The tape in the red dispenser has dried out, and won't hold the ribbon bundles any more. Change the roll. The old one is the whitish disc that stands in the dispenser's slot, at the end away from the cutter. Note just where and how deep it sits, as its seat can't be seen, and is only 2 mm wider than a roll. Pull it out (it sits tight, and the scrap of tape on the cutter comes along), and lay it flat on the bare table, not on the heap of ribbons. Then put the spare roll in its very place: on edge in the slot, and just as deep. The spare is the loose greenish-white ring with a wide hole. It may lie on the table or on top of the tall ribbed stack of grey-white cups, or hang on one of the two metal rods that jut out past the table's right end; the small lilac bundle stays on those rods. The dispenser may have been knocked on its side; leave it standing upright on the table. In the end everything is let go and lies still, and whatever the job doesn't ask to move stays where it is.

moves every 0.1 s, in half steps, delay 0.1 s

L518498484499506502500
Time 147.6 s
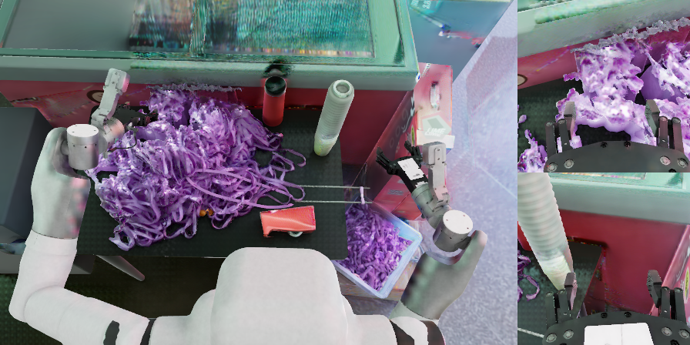C566 R592729367474527593596501526070e584753244 L431730396522560577596500473070e396717274

L537496468497514503500
L550494456498518506500e474464481
L552496452496520507500e470456480
L552496450497520510500
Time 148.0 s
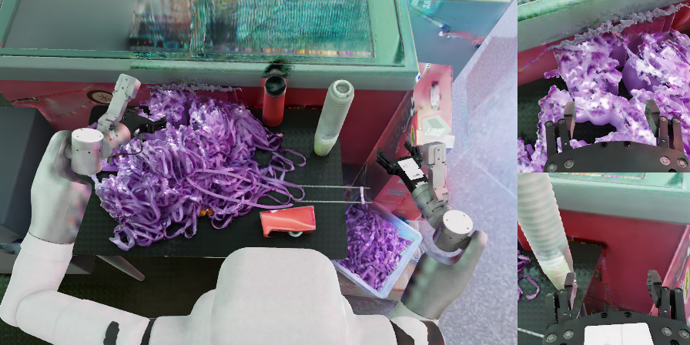C566 R592729367474527593596501526070e584753244 L440729388528562573592502462070e393714272

L533496470498512506500
L535498470498512506500e484466492
L547496459498518506500e479456491
L552492452498520509500
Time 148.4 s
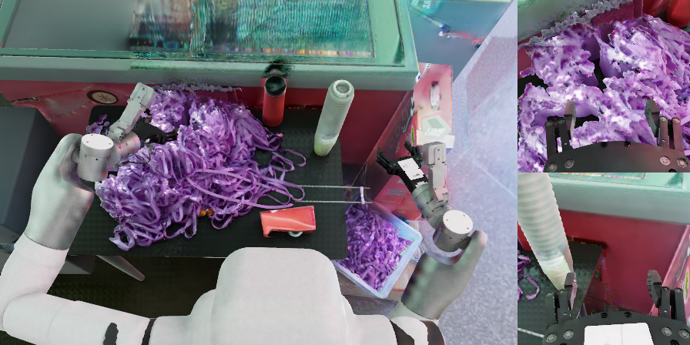C566 R592729367474527593596501526070e584753244 L447729381533565569589504454070e390709270

L535496467498514506500
L538496467496514505500e490472500
L547494459498518506500e490466500
L554490454498520509500
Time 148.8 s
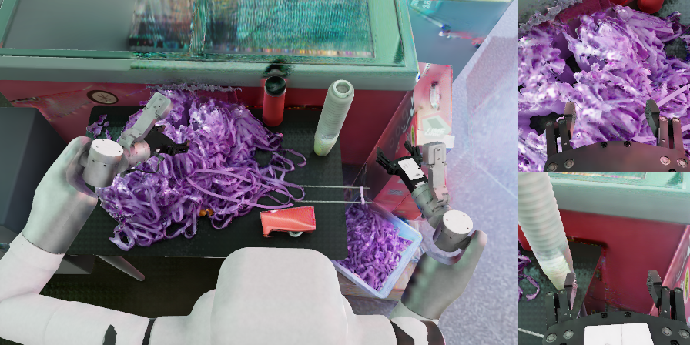C566 R592729367474527593596501526070e584753244 L457728372538568563581507442070e388703270

L537494468498514506500
L541496469499514504500e498482506
L552502460498518506500e498480509
L557502453496522507500
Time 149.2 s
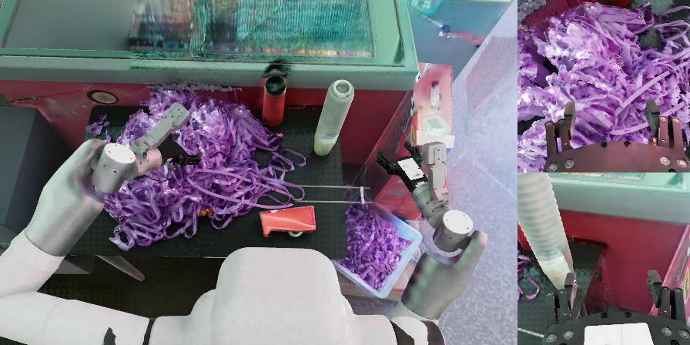C566 R592729367474527593596501526070e584753244 L465728366542571557575509435070e388701271

L538500469499514504500
L543502473499514504500
L553510464498520506500e505490522
L567512457496524505500e507486529
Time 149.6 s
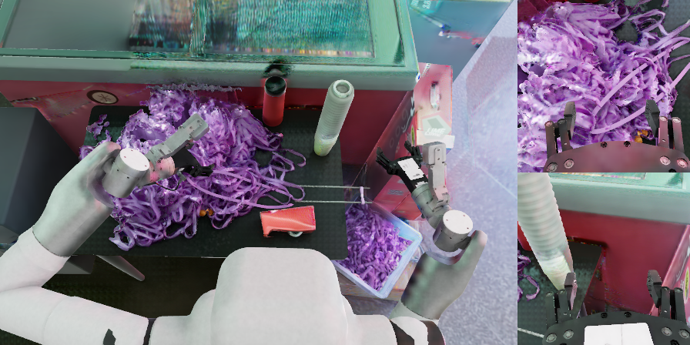C566 R592729367474527593596501526070e584753244 L475729358546574550565510425070e389700274

L540506471498514506500
L543512473499514504500
L554520469498518506500
L564526460495524506500e517492540
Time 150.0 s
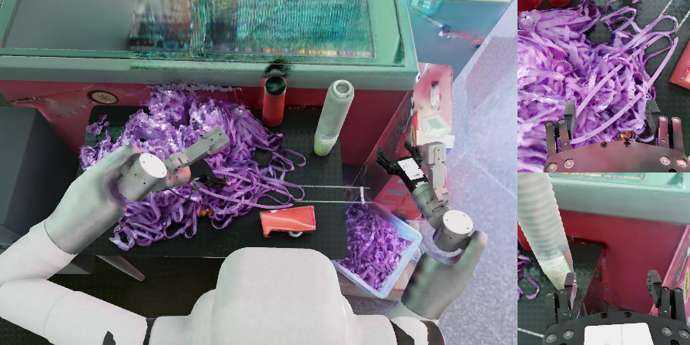C566 R592729367474527593596501526070e584753244 L483732353547576544557512419070e390699279

L544514474497516503500e507476526
L539518478498514506500
L549526475498518506500
L562534469495522506500
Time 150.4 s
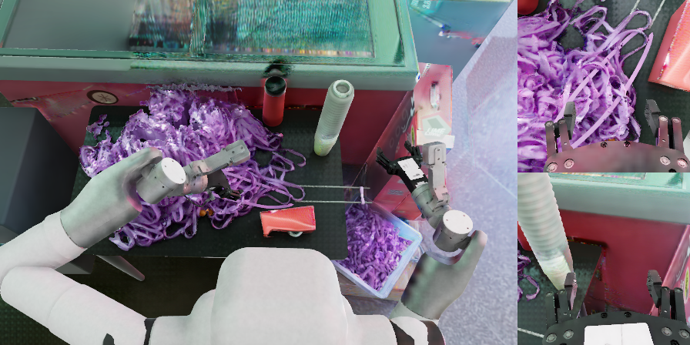C566 R592729367474527593596501526070e584753244 L494737346550579535544511411070e393698286

L539522481496514505500e516484531
L542524480497514503500e516476534
L545530483499516507500
L557538472496520507500
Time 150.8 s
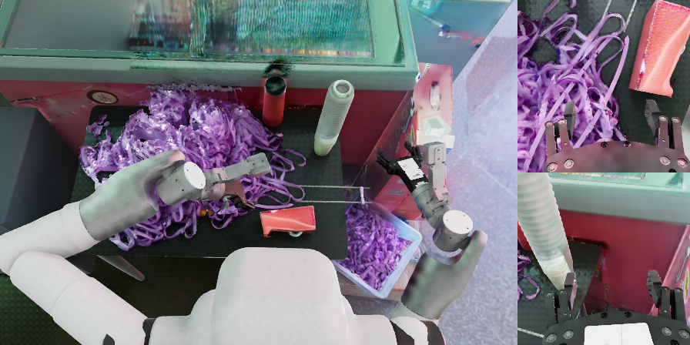C566 R592729367474527593596501526070e584753244 L502742342551581529535511407070e397697293

L539524481498514506500
L535524482497514503500e523476532
L538524485497514503500e525468536
L534526484498514506500
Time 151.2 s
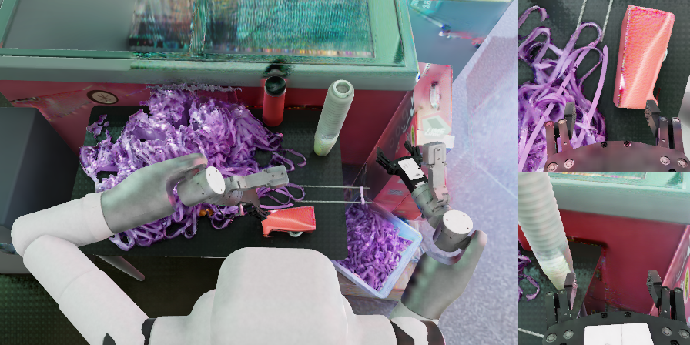C566 R592729367474527593596501526070e584753244 L512748337551584520523509403070e404696301

L530518486499510504500
L526516488499508504500
L515510494e513468519
L512510495499504502500e510460516
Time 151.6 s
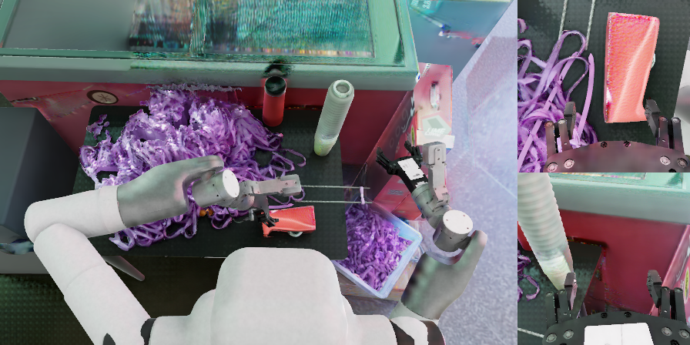C566 R592729367474527593596501526070e584753244 L517751335550585517517509402070e408694305

L507506501502504504500
L511508496500504503500
L511508496499504502500
L513508497499504502500e513474513
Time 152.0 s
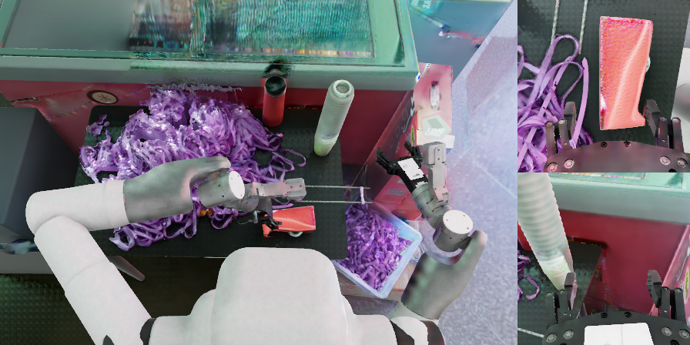C566 R592729367474527593596501526070e584753244 L519753334549586515515509401070e410689308

L514508496499504502500e514468514
L507504501
hold
hold
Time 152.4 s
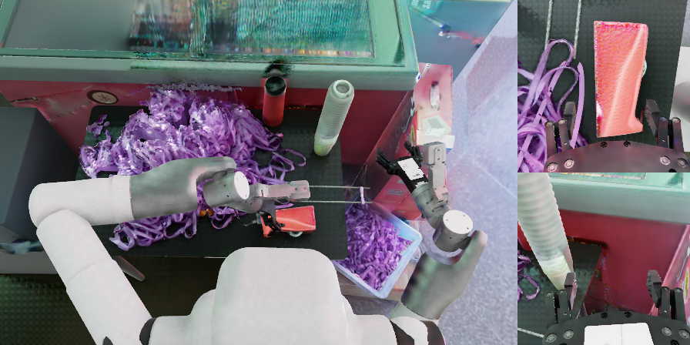C566 R592729367474527593596501526070e584753244 L521754333549586513512508401070e413686310

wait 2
L504522495
L510544488
L514558483
L519556487
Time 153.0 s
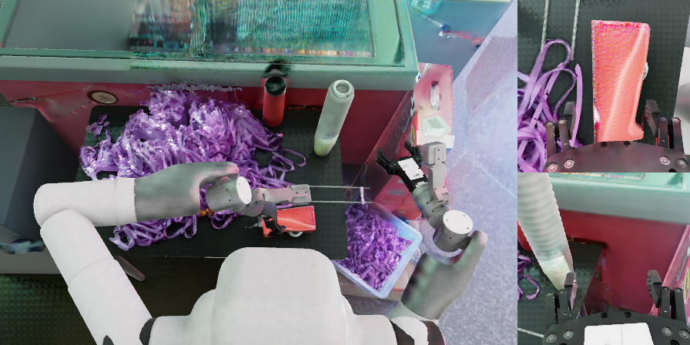C566 R592729367474527593596501526070e584753244 L523761332549586514513509401070e414689311

L515542494e520510511
L514532499e518502512
L512524505
L513524503
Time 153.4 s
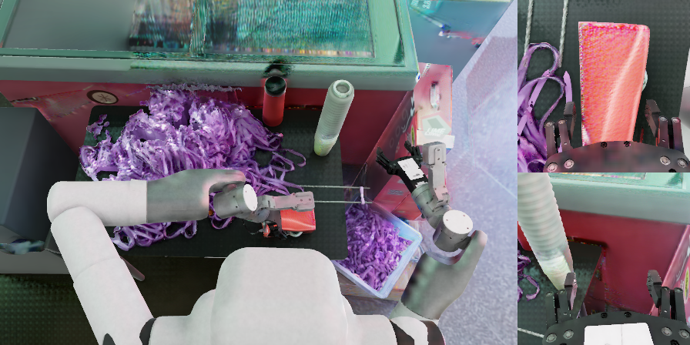C566 R592729367474527593596501526070e584753244 L525767332549586513513508401070e417691313

L508516499500500500470
L503506497500500500470
L500500500500500500480
L500502497500500500487
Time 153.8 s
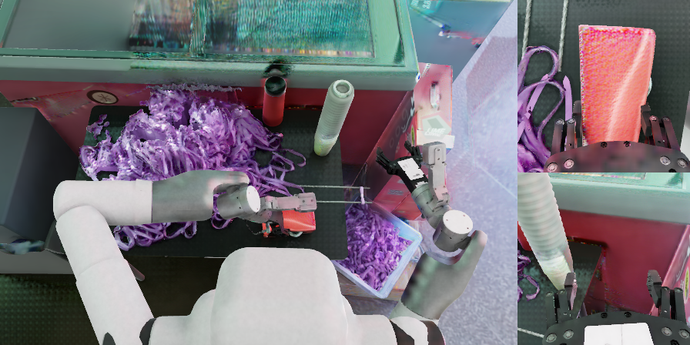C566 R592729367474527593596501526070e584753244 L527769332549586514513509401054e419692313

L500500497500500500487
L500500497500500500487
hold
hold
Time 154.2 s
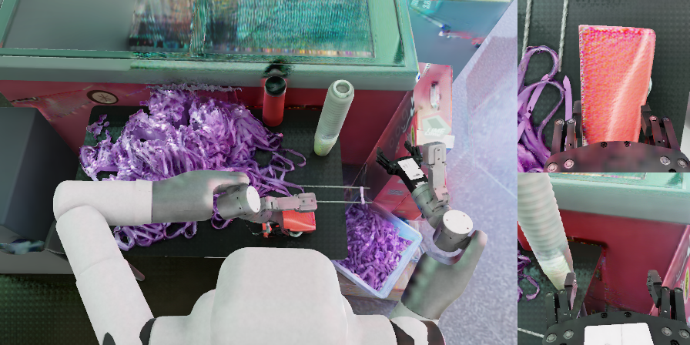C566 R592729367474527593596501526070e584753244 L527769332549586514513509401054e419692313

L503492497493500499490
L504484495486500499490
L508478499477498496490
L512474505471496494490
L515478510470496493490
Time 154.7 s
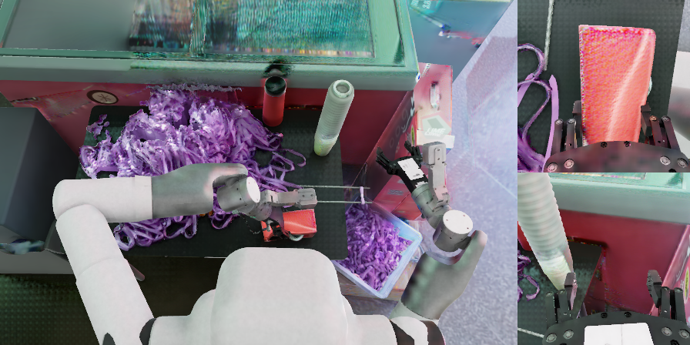C566 R592729367474527593596501526070e584753244 L527767329550587499514491401054e420691314

L515482510470496493490
L515486507470496493490e521486512
L515486507468496494490e523488513
L512490507468496494490
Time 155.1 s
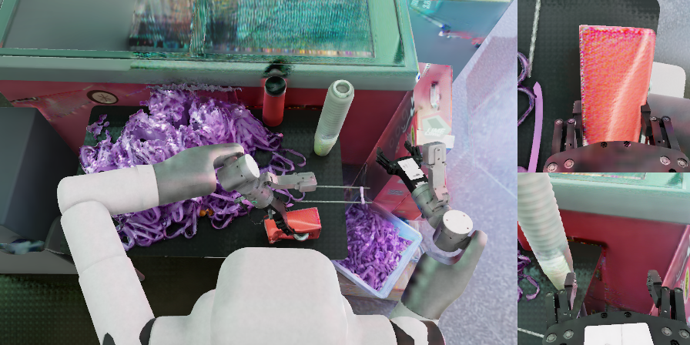C566 R592729367474527593596501526070e584753244 L529765329553583482515469406054e423690316

L512492505467496493490
L513496500465496492490
L513498500467496493490
L513498500467496493490
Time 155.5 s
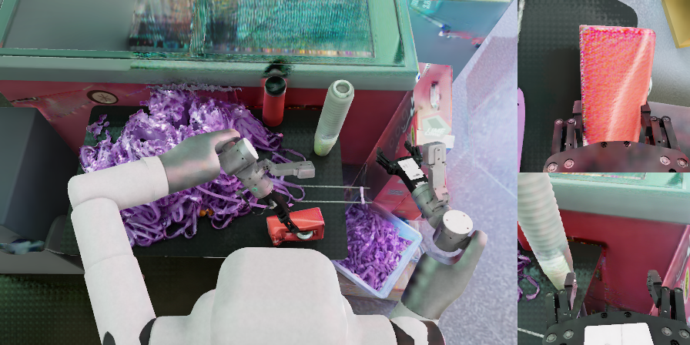C566 R592729367474527593596501526070e584753244 L532764328558572461515444418054e428692318

L514498499465496492490
L514506499467496493490
L511514499471496494490
L510516498478498495490
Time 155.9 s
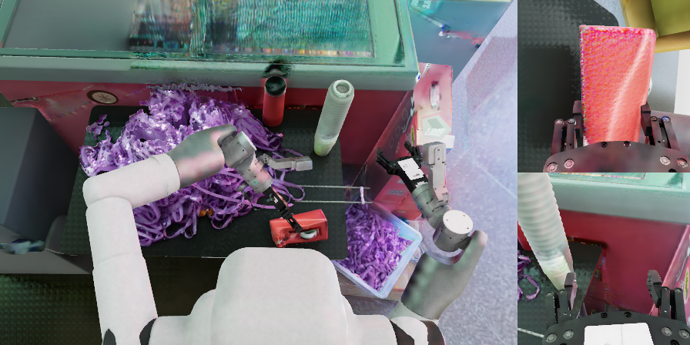C566 R592729367474527593596501526070e584753244 L534765327562558447514426434054e434695319

L508514499483498496490e529510506
L507506501491500498516
L503500503498500499516
L503494505501500498513
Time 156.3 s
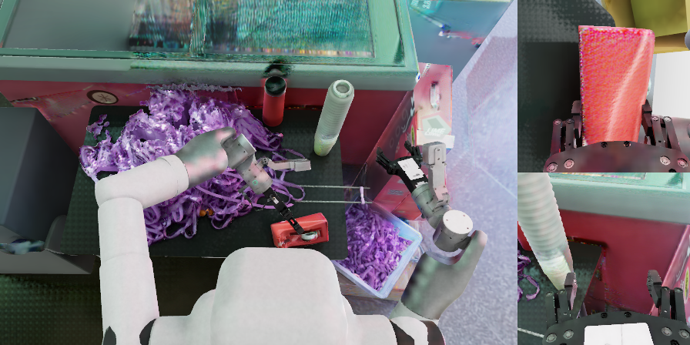C566 R592729367474527593596501526070e584753244 L534768327563553443513421440066e438698320

L502496504
L502498504
L500498503
hold
